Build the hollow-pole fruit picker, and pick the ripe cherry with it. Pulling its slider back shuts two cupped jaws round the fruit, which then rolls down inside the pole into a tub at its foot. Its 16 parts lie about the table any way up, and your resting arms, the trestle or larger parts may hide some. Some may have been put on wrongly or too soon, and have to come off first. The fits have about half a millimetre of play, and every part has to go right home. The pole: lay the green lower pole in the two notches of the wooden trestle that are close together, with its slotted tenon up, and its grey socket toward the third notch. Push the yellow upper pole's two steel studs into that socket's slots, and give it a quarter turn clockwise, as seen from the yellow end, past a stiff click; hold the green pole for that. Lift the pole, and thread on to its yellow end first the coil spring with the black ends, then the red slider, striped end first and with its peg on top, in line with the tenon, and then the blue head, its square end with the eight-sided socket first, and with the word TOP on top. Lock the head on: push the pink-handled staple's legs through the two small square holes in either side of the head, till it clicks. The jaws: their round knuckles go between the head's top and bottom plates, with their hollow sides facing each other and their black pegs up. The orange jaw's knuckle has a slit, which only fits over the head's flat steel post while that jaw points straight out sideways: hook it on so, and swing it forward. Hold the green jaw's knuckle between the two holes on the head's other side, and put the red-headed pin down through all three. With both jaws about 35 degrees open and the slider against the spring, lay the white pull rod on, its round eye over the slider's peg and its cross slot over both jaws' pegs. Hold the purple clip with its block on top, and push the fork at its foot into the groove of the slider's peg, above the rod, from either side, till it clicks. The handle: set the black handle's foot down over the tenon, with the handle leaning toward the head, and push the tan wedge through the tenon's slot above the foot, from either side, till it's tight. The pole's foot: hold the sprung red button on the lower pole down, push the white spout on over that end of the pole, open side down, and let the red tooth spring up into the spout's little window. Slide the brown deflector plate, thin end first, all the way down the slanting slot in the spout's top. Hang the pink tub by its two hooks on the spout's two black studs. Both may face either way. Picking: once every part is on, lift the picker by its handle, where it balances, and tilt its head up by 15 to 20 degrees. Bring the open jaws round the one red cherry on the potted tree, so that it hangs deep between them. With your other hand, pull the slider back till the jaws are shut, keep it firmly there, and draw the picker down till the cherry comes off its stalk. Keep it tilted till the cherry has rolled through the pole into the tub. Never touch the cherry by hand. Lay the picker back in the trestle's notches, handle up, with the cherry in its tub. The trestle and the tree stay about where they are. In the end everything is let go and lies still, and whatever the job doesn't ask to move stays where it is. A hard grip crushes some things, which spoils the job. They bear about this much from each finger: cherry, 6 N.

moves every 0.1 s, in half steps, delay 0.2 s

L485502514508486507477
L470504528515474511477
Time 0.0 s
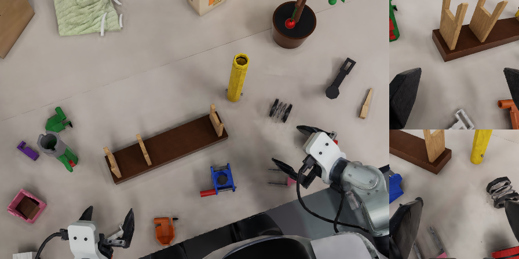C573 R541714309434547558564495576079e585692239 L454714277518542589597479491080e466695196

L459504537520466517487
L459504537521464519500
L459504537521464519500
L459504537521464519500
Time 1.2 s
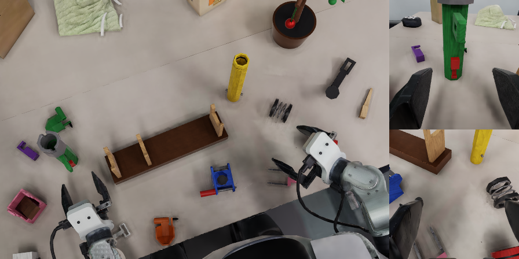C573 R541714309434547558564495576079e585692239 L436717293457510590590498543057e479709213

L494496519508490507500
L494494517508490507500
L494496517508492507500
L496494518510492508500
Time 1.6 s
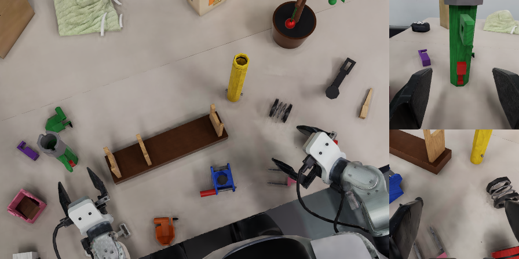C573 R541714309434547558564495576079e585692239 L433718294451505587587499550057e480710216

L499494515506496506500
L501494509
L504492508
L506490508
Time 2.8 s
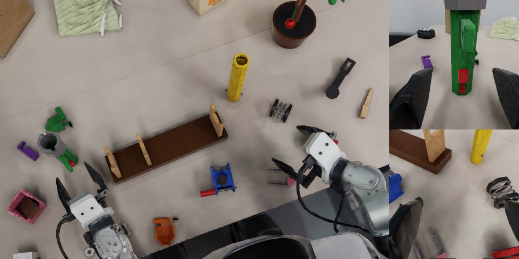C573 R541714309434547558564495576079e585692239 L433717297447500585585500553057e480711221

L488498517
L479496533502498501500
L476502536
L475510525496494499500
L479510519496496501500
L486508510
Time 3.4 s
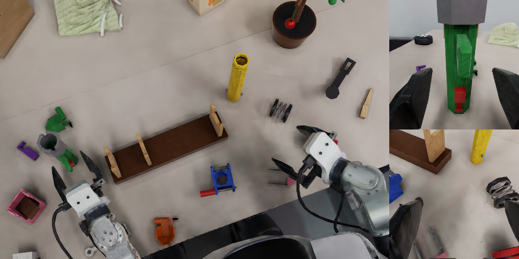C573 R541714309434547558564495576079e585692239 L430715303447498585585500553057e477712225

L489508509
L488504511
L487504513
L486506510
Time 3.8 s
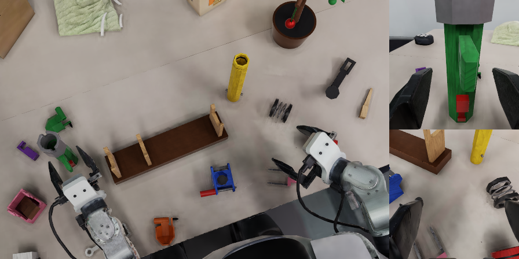C573 R541714309434547558564495576079e585692239 L428716306447499585585501553057e476712228

L486504512
L488504511
L492504506
L496504501
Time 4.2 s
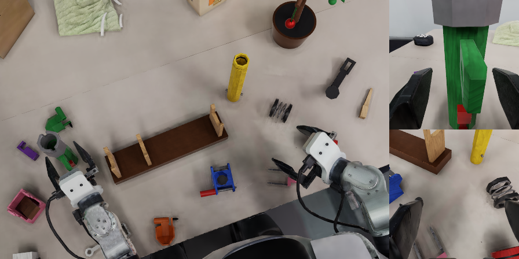C573 R541714309434547558564495576079e585692239 L426716308447499585585502553057e474711230

hold
hold
L498500499500500500460
L498500499500500500460
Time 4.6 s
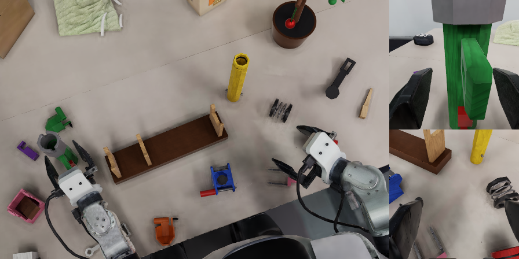C573 R541714309434547558564495576079e585692239 L426716308447499585584502553057e474711231

L498500499500500500460
L498500499500500500471
L500500500500500500471
L500500500500500500471
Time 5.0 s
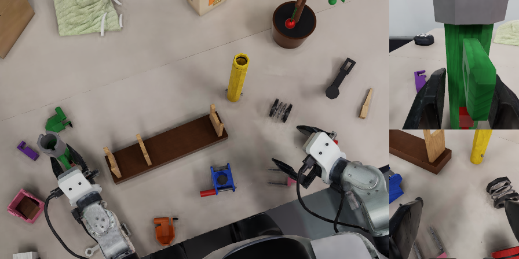C573 R541714309434547558564495576079e585692239 L426716308446499584584502554030e474711231

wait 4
R500492500500500500477 L504470499496504501490
R500484500500500500477 L508440501489508503490
R500482500500500500488 L512428502489510503490
R497478501 L522440503482518505490
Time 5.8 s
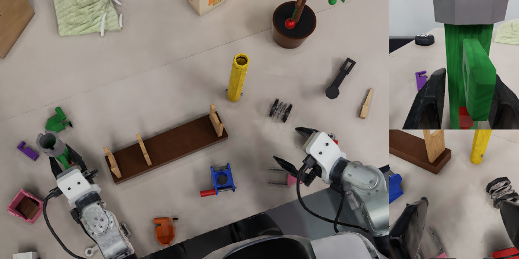C573 R542713309434548559564494576058e585691239 L425713307447502585585505552030e472711229

R497474501 L527458500473524506490
R494474506500504500500 L530472499466528508490
R492476510497506501500 L534484498464528507490
R489484515497508501500 L532490498466528508490
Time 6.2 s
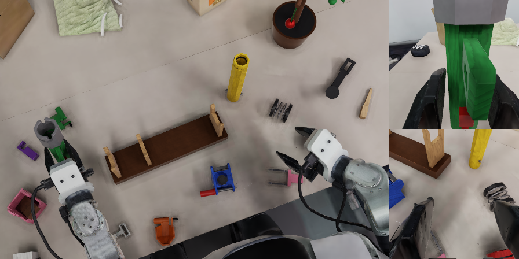C573 R541709309435547559565494576057e586691241 L429703308458512590590516540030e466709227

R488490517496508501500 L532490498466526508490
R486494518496510501500e505498531 L530494497466526508490
R482500517496510501500e505498531 L528496497464526507490
R482502515496508501500 L527500494464526507490
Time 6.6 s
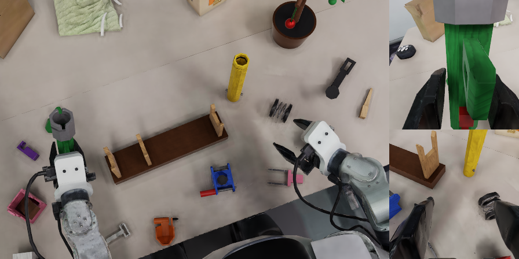C573 R539706313438547563569495572057e586692246 L434701308473529592594528519030e457704227

R482502517496508501500 L525500493464526507490
R484502518496508501500 L525502493464526507490
R484504518496510501500 L523502493464526507490
R484506518496510501500 L523504493464524507490
